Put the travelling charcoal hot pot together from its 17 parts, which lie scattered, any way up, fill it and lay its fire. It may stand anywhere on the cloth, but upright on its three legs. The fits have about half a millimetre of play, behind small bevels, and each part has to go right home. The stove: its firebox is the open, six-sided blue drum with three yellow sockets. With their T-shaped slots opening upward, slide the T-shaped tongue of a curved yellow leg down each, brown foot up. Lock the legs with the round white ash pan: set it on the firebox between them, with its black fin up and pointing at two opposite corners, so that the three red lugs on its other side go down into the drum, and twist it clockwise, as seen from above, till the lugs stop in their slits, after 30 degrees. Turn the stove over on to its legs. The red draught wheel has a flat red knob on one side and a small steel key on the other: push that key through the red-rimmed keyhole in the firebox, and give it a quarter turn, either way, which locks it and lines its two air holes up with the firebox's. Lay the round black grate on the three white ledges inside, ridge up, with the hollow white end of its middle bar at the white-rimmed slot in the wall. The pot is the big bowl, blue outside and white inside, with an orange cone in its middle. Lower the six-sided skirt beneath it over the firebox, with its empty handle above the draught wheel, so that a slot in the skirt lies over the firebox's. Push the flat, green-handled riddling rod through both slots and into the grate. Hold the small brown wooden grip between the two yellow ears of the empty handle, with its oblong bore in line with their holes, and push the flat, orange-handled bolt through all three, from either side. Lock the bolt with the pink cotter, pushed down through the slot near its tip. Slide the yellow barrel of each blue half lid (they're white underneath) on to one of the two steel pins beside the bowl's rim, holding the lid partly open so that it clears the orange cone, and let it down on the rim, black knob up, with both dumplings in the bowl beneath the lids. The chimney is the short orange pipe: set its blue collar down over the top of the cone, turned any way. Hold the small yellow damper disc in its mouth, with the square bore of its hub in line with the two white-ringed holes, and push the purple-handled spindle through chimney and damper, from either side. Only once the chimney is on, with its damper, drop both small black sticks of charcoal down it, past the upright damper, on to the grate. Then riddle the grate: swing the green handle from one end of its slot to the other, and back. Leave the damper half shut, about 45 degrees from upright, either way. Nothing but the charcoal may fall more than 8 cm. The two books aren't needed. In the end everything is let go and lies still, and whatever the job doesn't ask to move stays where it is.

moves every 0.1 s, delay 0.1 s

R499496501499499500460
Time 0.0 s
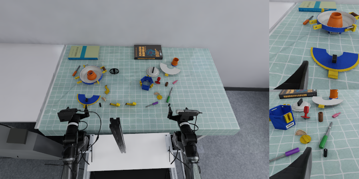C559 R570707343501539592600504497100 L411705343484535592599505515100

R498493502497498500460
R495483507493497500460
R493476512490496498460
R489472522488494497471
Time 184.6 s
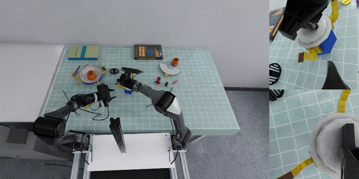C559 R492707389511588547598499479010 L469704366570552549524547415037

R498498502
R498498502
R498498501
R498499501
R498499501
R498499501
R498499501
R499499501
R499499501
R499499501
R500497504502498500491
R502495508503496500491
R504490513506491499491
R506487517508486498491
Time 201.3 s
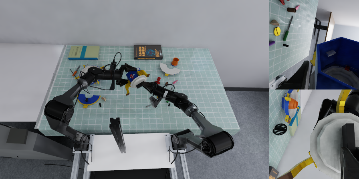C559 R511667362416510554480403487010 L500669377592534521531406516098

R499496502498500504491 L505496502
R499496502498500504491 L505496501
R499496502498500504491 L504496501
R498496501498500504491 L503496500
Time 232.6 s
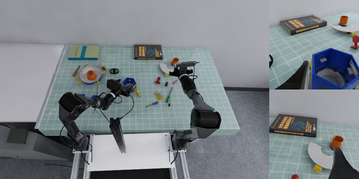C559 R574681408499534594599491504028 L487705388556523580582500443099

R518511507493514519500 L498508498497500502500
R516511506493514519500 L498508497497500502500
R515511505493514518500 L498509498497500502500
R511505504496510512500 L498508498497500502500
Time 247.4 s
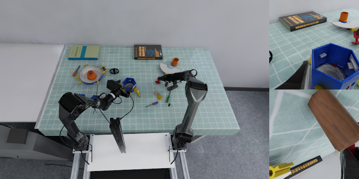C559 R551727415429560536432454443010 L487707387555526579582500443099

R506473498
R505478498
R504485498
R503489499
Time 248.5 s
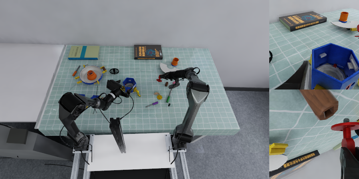C559 R552720415429560536432454443010 L487707387555526579582500443099

R502496499
R501498499
hold
hold
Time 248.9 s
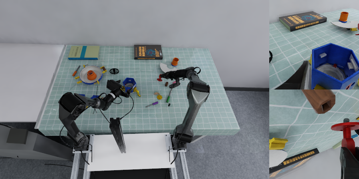C559 R553719415429560536432454443010 L487707387555526579582500443099

hold
R497500497501498499491
R494500495502496498491
R488500490504491496491
R485500484506487494491
R480501479507482492491
R478501476508480491491
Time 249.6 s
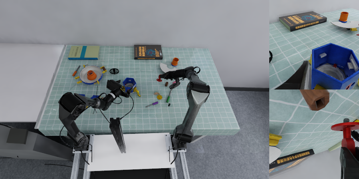C559 R551718412428561534435460435010 L487707387555526579582500443099

R479501475509478490491
R480501474510478490491
R481501474510478491491
R482502474510478491491
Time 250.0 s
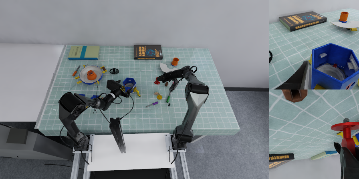C559 R544717405429566524448473419010 L487707387555526579582500443099

R483502474509478491491
R483502474509478491491
R485502474509478492491
R486502473510477492491
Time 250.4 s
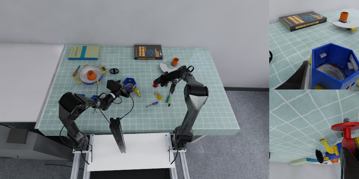C559 R539716397431571514467486407010 L487707387555526579582500443099

R487503473510477492491
R488503473510477492491
R489503473509477493491
R490503474509477493491
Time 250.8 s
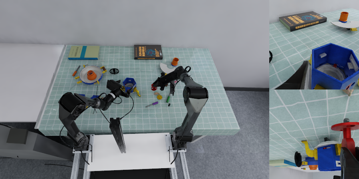C559 R535716390435575506489499401010 L487707387555526579582500443099

R491503474509477494491
R491503474509477494491
R492503473509477494491
R493503473509476494491
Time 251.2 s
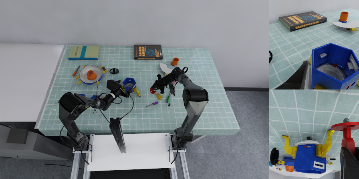C559 R533716382439579499514509401010 L487707387555526579582500443099

R495503474509476494491
R496503474509476494491
R497503475509476494491
R497503475509476494491
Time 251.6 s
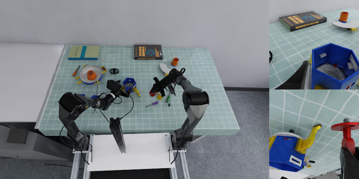C559 R531715374446584492538516409010 L487707387555526579582500443099

R498503475508476495491
R499504475508475495491
R500504475508475495491
R500504476508475495491
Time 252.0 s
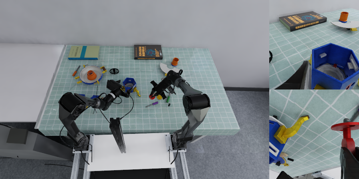C559 R531715367453587487560521423010 L487707387555526579582500443099

R501503477508475495491
R502503477507475496491
R503504477507475496491
R504504477507475496491
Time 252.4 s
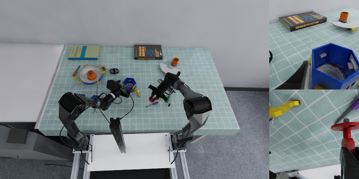C559 R531715360461591484579524443010 L487707387555526579582500443099

R504504478507475496491
R505504479507475496491
R506504480507474495491
R506504480506474495491
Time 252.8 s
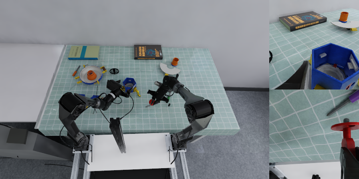C559 R532715353469593482591524467010 L487707387555526579582500443099

R507503481506474496491
R507504481506475496491
R505504487504482497491
R505504488504484498491
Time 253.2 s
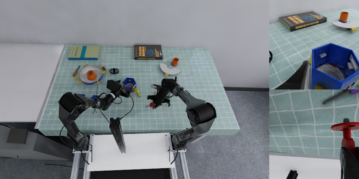C559 R534715347478596481598521493010 L487707387555526579582500443099

R505503489503484498491
R505503489503483498491
R504503492502487498491
R504503493502488498491
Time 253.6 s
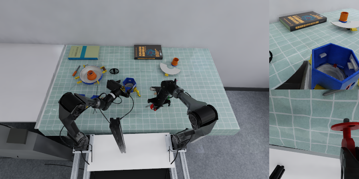C559 R535715344483597482598519508010 L487707387555526579582500443099

R504503492502488498491
R505503491503486498491
R505504491503486498491
R503504494502490498491
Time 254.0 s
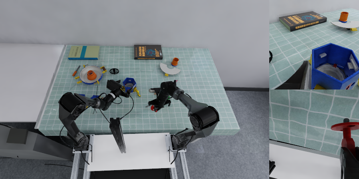C559 R537715342486598483597517519010 L487707387555526579582500443099

R502503496501493499491
R501503498500496499491
R500503498500497500491
R500503498
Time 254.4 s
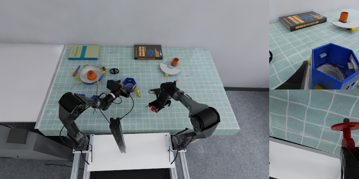C559 R537715341488598483596516524010 L487707387555526579582500443099

R500503498
R500503498
R500503498
R500502499
hold
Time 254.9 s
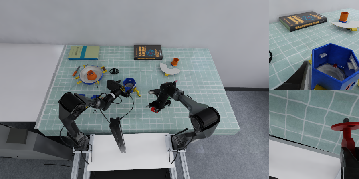C559 R538716341488598482595516526010 L487707387555526579582500443099

hold
hold
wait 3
R503501496502492498491
R506501492503484497491
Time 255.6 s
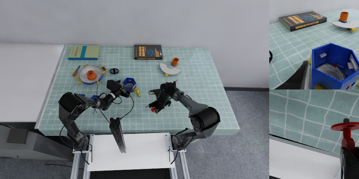C559 R538716340489598482595516527010 L487707387555526579582500443099

R509501489504479496491
R511500489504477496491
R512500489504477496491
R513500489504477496491
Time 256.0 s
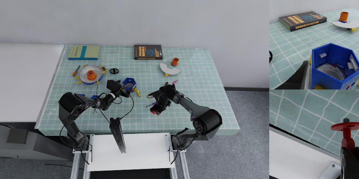C559 R540716337496599485587511549010 L487707387555526579582500443099

R513500488503477496491
R514500489503477495491
R514500489502477495491
R514500490502477494491
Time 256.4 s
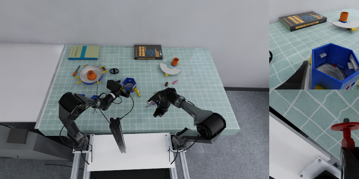C559 R544716334503599490571505570010 L487707387555526579582500443099

R514501491502477494491
R514501493502477494491
R512501497502476494491
R509501500502476494491
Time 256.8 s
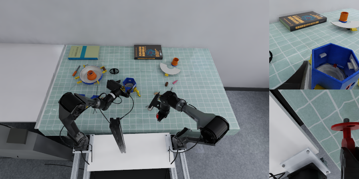C559 R547717331510599496550499587010 L487707387555526579582500443099

R507502502502477494491
R506502503502477494491
R505502505502477494491
R505502506502477494491
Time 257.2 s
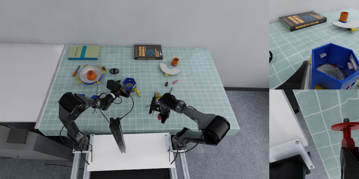C559 R549717332517599501525494597010 L487707387555526579582500443099

R504502507502477494491
R503503507501477494491
R502503508501477494491
R501503508501477494491
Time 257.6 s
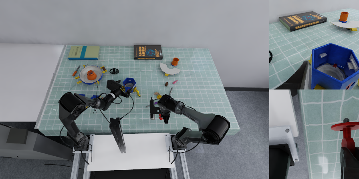C559 R551717333522597508498492600010 L487707387555526579582500443099

R501503508501477493491
R501503508501477493491
R500503508501477493491
R500502508501477493491
